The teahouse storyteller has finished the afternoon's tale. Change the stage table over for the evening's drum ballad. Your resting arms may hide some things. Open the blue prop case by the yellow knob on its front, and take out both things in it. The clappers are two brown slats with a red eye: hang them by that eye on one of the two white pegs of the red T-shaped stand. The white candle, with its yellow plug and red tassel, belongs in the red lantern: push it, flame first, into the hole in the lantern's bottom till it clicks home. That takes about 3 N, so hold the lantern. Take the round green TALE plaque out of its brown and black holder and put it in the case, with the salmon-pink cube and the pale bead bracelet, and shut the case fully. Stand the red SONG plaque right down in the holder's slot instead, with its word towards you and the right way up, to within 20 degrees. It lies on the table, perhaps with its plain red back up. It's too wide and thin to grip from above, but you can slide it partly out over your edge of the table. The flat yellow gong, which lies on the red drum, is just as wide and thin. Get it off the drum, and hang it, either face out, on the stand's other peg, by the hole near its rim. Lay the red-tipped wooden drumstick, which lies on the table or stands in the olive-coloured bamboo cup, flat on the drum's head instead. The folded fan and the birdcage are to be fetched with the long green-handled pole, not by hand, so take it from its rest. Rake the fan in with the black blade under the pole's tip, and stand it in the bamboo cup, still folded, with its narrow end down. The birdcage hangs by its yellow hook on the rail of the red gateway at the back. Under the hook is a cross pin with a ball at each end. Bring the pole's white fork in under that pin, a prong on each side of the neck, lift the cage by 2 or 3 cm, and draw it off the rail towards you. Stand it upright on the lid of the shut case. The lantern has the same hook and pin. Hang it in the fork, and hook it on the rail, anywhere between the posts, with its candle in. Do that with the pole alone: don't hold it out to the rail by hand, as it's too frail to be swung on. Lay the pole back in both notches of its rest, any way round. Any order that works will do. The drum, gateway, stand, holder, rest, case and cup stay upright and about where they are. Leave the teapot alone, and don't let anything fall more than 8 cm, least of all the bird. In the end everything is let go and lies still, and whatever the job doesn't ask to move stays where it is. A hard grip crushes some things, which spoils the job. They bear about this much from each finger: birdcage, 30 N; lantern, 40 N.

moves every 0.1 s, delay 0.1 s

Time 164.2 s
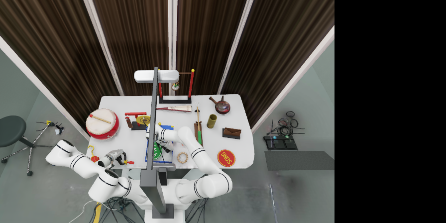C558 R481812368434573518575562524005e520716342 L421815343548580464501540591021e379699322

R509517501
R506512500
R503506498499500500526
R501502498499500500526e499497500
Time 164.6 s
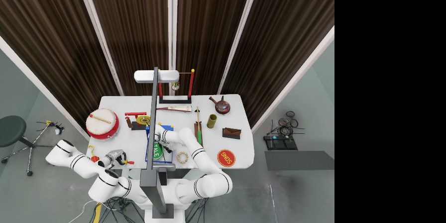C558 R483816369434573518575562524009e521718342 L421815343548580464501540591021e379699322

R501501498500500500513e498496500
R500500500500500500505
hold
hold
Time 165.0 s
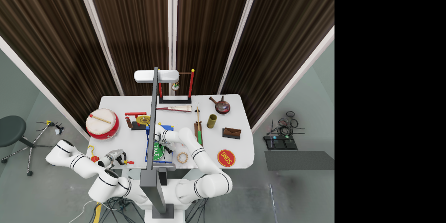C558 R483816369434573518575562523019e521718342 L421815343548580464501540591021e379699322

hold
R504500502
R508500504
R509500505
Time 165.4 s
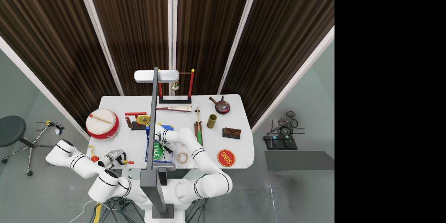C558 R484816369434573518575562523019e522718342 L421815343548580464501540591021e379699322

R506500503
R505500503
R506500503
R508500504
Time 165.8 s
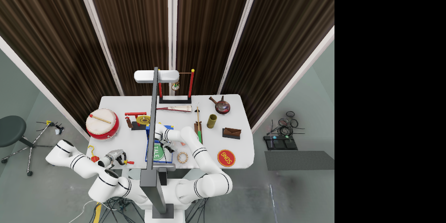C558 R486816370434573518575562523019e524717343 L421815343548580464501540591021e379699322

R508500504
R506500504
R503500502
hold
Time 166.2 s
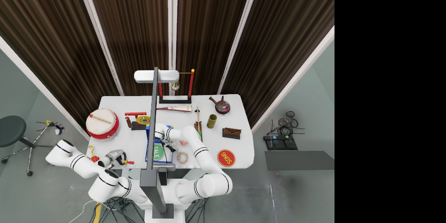C558 R488816371434573518575562523019e526717344 L421815343548580464501540591021e379699322

hold
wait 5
R502482501
R505465501
R517464506501498493525
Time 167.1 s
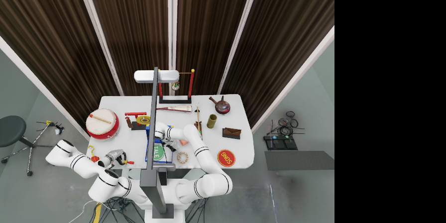C558 R490809371434573518575562523019e527714345 L421815343548580464501540591021e379699322

R528472508501497487525
R530479507501497486537
R531482508501497486528
R529485507500497487514
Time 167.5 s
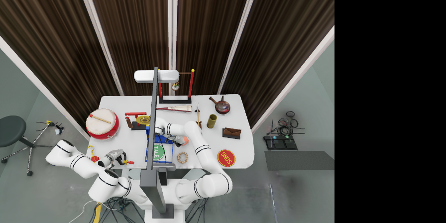C558 R502800374449584516584546528063e527707346 L421815343548580464501540591021e379699322

R529487508501496487505
R530487510502495486500
R525489509502496489500
R525493512503494493500
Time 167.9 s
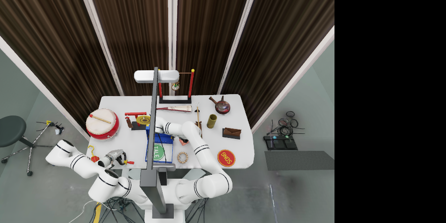C558 R514795378463592515589530533064e527705346 L421815343548580464501540591021e379699322

R529495515504490495500e524497507
R530495517505489495500e528496508
R528496518505486496500
R529498520506483496500
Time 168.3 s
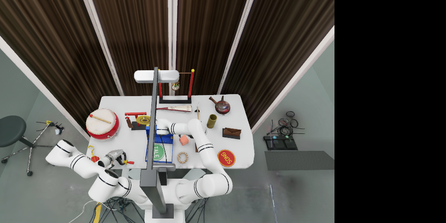C558 R525793384467593514583521551064e534703348 L421815343548580464501540591021e379699322

R519498513504491498500
R514499511504490499500
R515499515505483498500
R518498516505481497500
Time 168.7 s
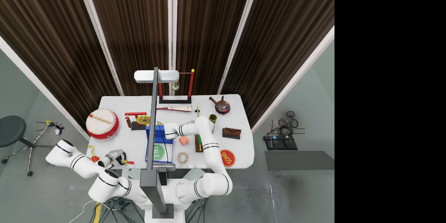C558 R533793390468593514572515568064e544700349 L421815343548580464501540591021e379699322

R515497514506482498500
R511498511505481498500
R508498509503481498500
R504499507503481499500
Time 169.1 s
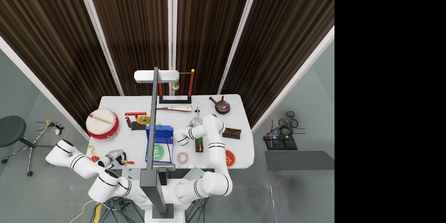C558 R537792395466594511551508586064e554697348 L421815343548580464501540591021e379699322

R504500506504481499500e524499496
R501504502503481499500
R498506499503481499500
R495507497502480500500
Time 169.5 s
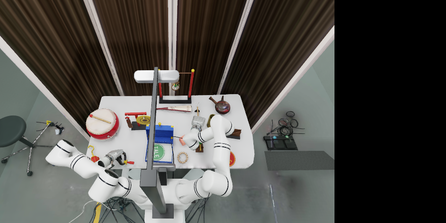C558 R537793396465593507525503597064e563696347 L421815343548580464501540591021e379699322

R495508496501480501500
R495509495500480501500
R495510494500480501500
R493511493500481502500
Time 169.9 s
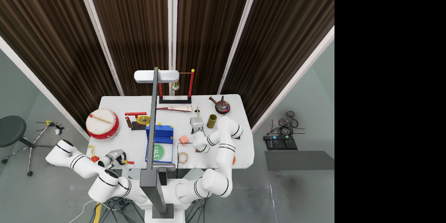C558 R534797394463593496495502600064e571697344 L421815343548580464501540591021e379699322

R493512493500481502500
R492513492500480501500
R492513492501480501500
R491514491501480501500
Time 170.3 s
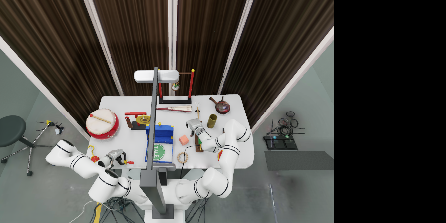C558 R530802391462592486468501595064e579700340 L421815343548580464501540591021e379699322

R492514491500481501500
R494509494500488500500
R496507497501495499500
R494507498500498501500
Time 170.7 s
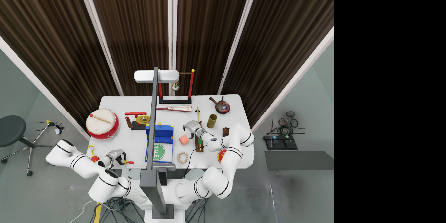C558 R528806389465592480452500588064e583704338 L421815343548580464501540591021e379699322

R495507498500498501500
R496506498
R495506498500498500500
R495506498
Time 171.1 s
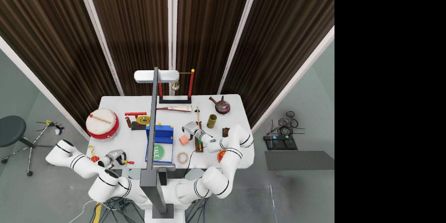C558 R527809388465591479450500586064e583707338 L421815343548580464501540591021e379699322

R496507498500498500500
R497505499
R499502499
hold
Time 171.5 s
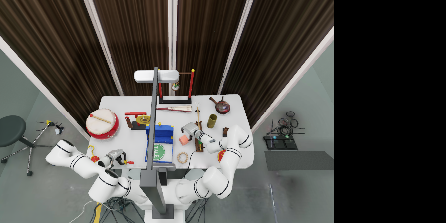C558 R526811387465591479448500586064e582709338 L421815343548580464501540591021e379699322

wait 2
R496508498
R493515496500501501500
R492519494
R492519495
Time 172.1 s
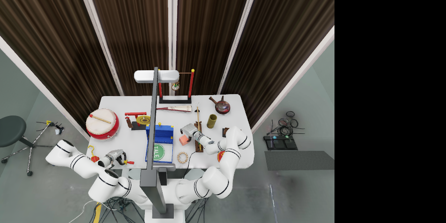C558 R524815386465591479449500586064e581713338 L421815343548580464501540591021e379699322

R495511498500501500460
R498504499500501500460
R500500501501500500460
R500500500500500500465
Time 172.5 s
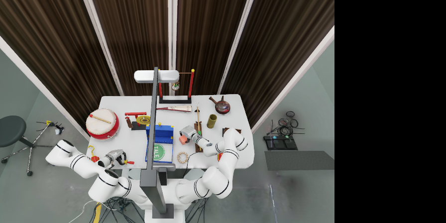C558 R523818385464591479449500586041e580716338 L421815343548580464501540591021e379699322

R500500501500500500465
R500500501500500500465
R500489501
R499479500
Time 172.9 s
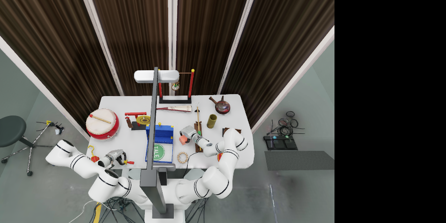C558 R523817385465591479449500586041e580714338 L421815343548580464501540591021e379699322

R501475502
R501474503
R501484503
R500494503
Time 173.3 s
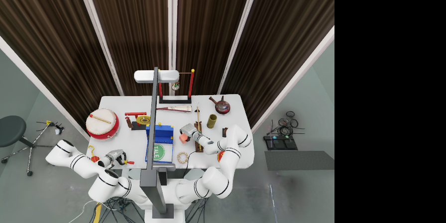C558 R523808385465591479449500586041e581708339 L421815343548580464501540591021e379699322

hold
hold
hold
R495492488500498500490
R490484476500497500490
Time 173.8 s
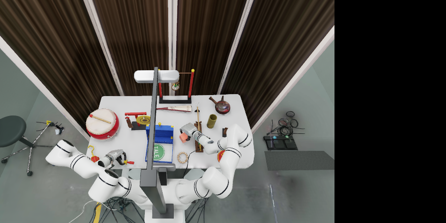C558 R522807383465591479448500585041e581706339 L421815343548580464501540591021e379699322

R490483473500497500490
R490484475500497500490
R487484474500497500490
R486485474500497500490
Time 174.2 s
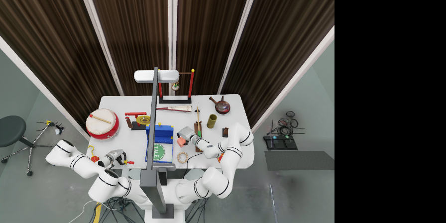C558 R517800372466591477443500582041e581702339 L421815343548580464501540591021e379699322

R482488476499494500490
R478491478499492500490
R479493482500493500490
R476495482499491500490
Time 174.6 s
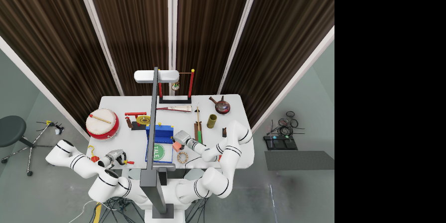C558 R508796362469591474436500577041e578699341 L421815343548580464501540591021e379699322

R472496482499488500490
R473496484500488500490
R471497485500488500490
R467498485499487501490
